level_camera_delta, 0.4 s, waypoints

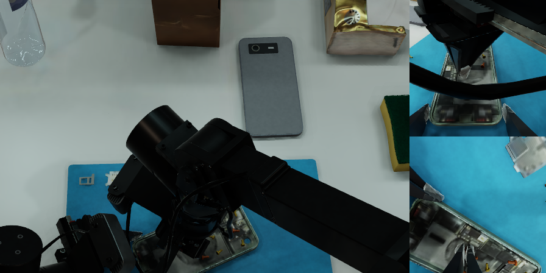R -4 840 303, -10 99 3, 49 2 87, 4. L -55 848 271, 83 41 38, 42 0 -91, 73. Camera 860, 2 88 47, 100 -2 0

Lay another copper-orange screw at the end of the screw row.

R500477498499499501496 L500500500500500500488
